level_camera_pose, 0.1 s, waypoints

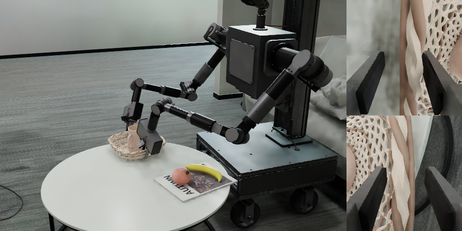R -241 838 2010, -19 79 -58, -49 43 76, 29. L -136 842 1776, -23 90 38, -49 -44 75, 28. Camera 878, 0 34 94, 100 0 0
R440709753481579442451543576029 L466711694477590538451456575028

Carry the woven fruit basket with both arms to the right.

R440709753482579442451544575028 L466711694476590537451456575028
